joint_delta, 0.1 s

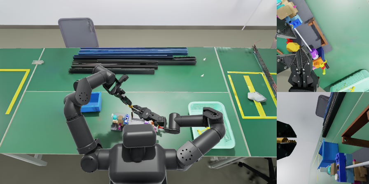R joints -89 -56 122 -129 119 8 26, 411 42 255, 56 79 -26, -83 54 -16, 12. L joints 46 160 36 -84 134 58 -31, 429 75 296, -19 -48 -86, -54 -68 50, 37. Camera -161 -12 1384, 54 1 -84, 1 -100 -1

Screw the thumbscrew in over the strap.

R500500500500500500500488 L517490521497504505525499
